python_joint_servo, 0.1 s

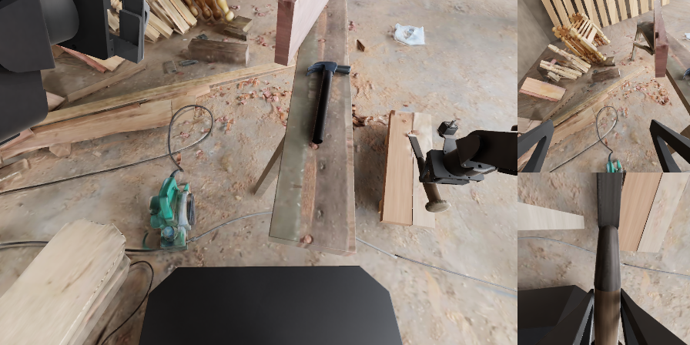R joints -64 63 105 -93 -103 -33 36, 488 -403 -40, 14 -1 -99, -10 -99 0, 26. L joints 51 -49 -51 138 16 45 -82, 534 213 340, 95 -4 -32, -14 -94 -30, 99. Torso joints 260. Base. Camera 216 27 472, 50 0 -87, -1 -100 0
right.servo_j([-1.121, 1.103, 1.841, -1.627, -1.796, -0.576, 0.623])
right.gripper.move(0.026)
left.servo_j([0.888, -0.853, -0.895, 2.402, 0.285, 0.785, -1.433])
left.gripper.move(0.099)
torso.move(0.260)
base.move(0.000, 0.000, 0.000)

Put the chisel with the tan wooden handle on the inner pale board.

right.gripper.move(0.000)
base.move(0.010, -0.002, -0.005)
